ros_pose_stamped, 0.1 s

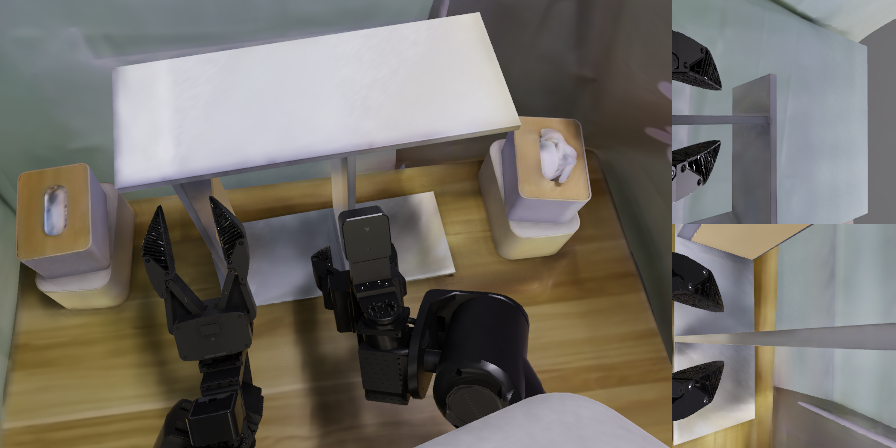R 454 -22 158, 74 3 -68, 5 -100 2, 51. L 447 158 336, 77 7 63, 6 -100 3, 51. Camera 153 35 886, 42 -5 -91, -13 -99 0
right_pose: {position: {x: 0.4539, y: -0.0217, z: 0.1576}, orientation: {x: -0.915, y: -0.026, z: -0.402, w: 0.003}}
right_gripper: {position: 0.0506}
left_pose: {position: {x: 0.4473, y: 0.1579, z: 0.3357}, orientation: {x: -0.427, y: -0.028, z: -0.903, w: 0.023}}
left_gripper: {position: 0.0507}

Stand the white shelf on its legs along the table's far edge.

right_pose: {position: {x: 0.4777, y: -0.0232, z: 0.1358}, orientation: {x: -0.915, y: -0.030, z: -0.402, w: -0.005}}
right_gripper: {position: 0.0283}
left_pose: {position: {x: 0.4694, y: 0.1558, z: 0.3564}, orientation: {x: -0.424, y: -0.025, z: -0.905, w: 0.018}}
left_gripper: {position: 0.0287}
